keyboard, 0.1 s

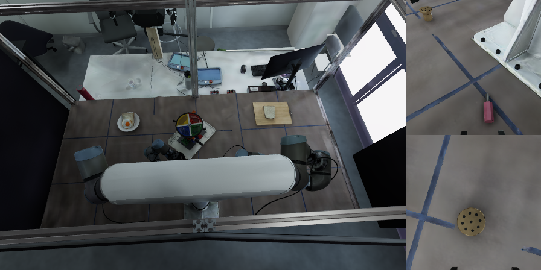R 251 1557 436, 0 100 0, -94 -1 -35, 62. L -149 1579 457, 59 74 -33, -50 1 -87, 35. Camera 1651, 0 91 42, 100 0 0

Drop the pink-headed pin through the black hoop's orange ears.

R> d1 f1 s1 q1 L> f3 s1 x1
